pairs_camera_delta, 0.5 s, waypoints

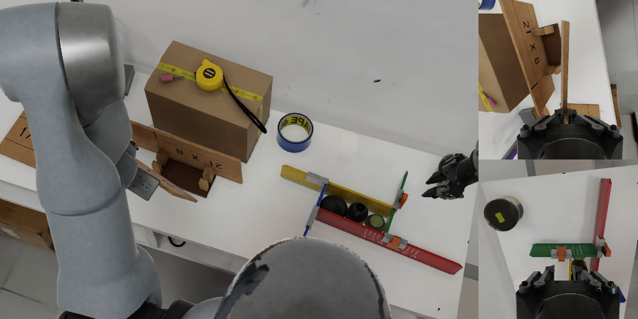R 404 63 1236, -30 30 91, -41 82 -40, 30. L -238 -1 1183, -10 -3 99, -55 84 -3, 7. Camera 1300, 0 -44 -90

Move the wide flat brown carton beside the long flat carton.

R: position x=+0 y=+0 z=+0 grip=+1 | L: position x=+107 y=-37 z=+0 rotation rx=-13.3 ry=-10.9 rz=-8.3 grip=-7
